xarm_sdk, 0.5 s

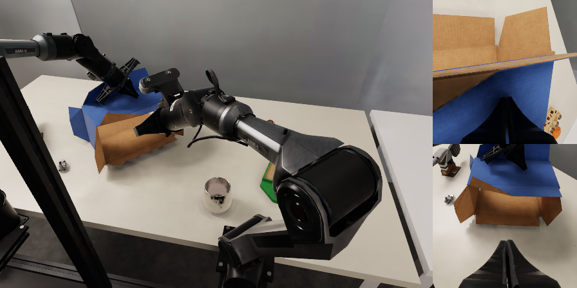R 206 -63 233, 53 60 -60, 75 -66 1, 0. L 425 111 157, 44 -37 -82, 62 -53 57, 0. Camera -316 -294 630, 75 15 -64, 20 -98 1
right.set_servo_cartesian([205.6, -62.7, 233.2, 179.2, -52.9, 49.2])
right.set_gripper_position(0)
left.set_servo_cartesian([425.0, 111.1, 157.5, 145.2, -0.2, 49.7])
left.set_gripper_position(0)

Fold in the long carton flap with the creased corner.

right.set_servo_cartesian([206.3, -61.7, 235.5, 179.5, -53.6, 49.0])
left.set_servo_cartesian([420.8, 113.4, 138.7, 147.0, -0.1, 49.2])
